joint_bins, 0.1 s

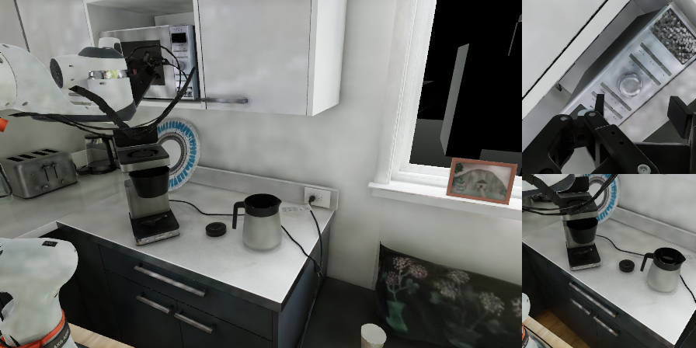R joints 23 -36 -22 -122 -103 169 48, 566 -11 644, 99 -13 1, 10 74 -66, 63. Camera -294 -694 649, 87 33 -35, 35 -94 -2

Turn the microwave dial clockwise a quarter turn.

127 131 128 130 128 129 129 181
